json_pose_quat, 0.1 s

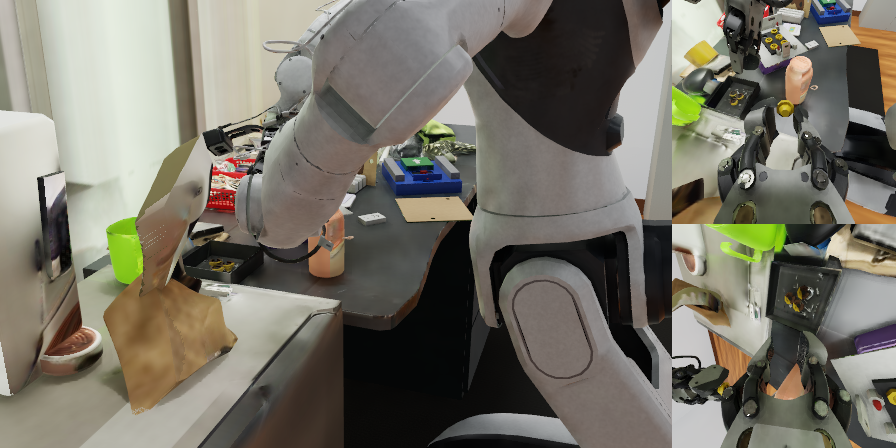R 447 64 107, 20 53 -82, 22 -85 -49, 34. L 304 158 151, 32 -87 -38, -94 -34 0, 21. Camera -169 1136 543, 36 -86 -35, -92 -39 -1
{"right": {"position": [0.447, 0.064, 0.107], "rotation": [0.266, -0.952, -0.081, -0.130], "gripper": 0.034}, "left": {"position": [0.304, 0.158, 0.151], "rotation": [0.318, 0.682, -0.476, 0.456], "gripper": 0.021}}

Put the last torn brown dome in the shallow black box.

{"right": {"position": [0.428, 0.043, 0.131], "rotation": [0.340, -0.932, -0.080, -0.100]}, "left": {"position": [0.304, 0.159, 0.151], "rotation": [0.319, 0.681, -0.476, 0.456], "gripper": 0.009}}
